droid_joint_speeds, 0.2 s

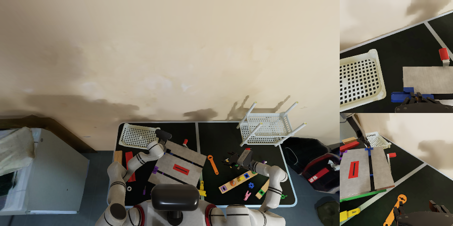R joints 1 88 -65 -80 -96 -86 106, 344 -337 151, 47 52 -71, 78 -63 6, 63. L joints -55 -111 109 84 145 90 -211, 407 50 115, 31 -14 -94, -41 -91 0, 8. Camera -12 21 1329, 50 0 -87, 0 -100 0

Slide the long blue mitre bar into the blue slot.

[0.00, 0.00, 0.00, 0.00, 0.00, 0.00, 0.00, 0.00, -0.04, -0.05, 0.05, 0.00, 0.03, 0.01, -0.09, 1.00]
